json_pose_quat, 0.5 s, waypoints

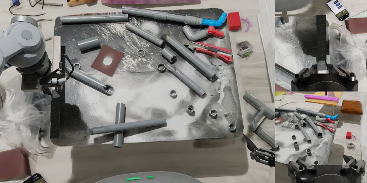R 292 -322 125, 76 25 -60, 30 -95 -1, 97. L 444 252 61, -4 0 -100, -1 100 0, 25. Camera 124 18 986, 32 -2 -95, -5 -100 0
{"right": {"position": [0.292, -0.322, 0.125], "rotation": [0.072, -0.884, -0.133, -0.442], "gripper": 0.097}, "left": {"position": [0.444, 0.252, 0.061], "rotation": [0.021, 0.004, -1.000, 0.002], "gripper": 0.025}}

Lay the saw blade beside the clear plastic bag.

{"left": {"position": [0.444, 0.252, 0.027], "gripper": 0.000}}
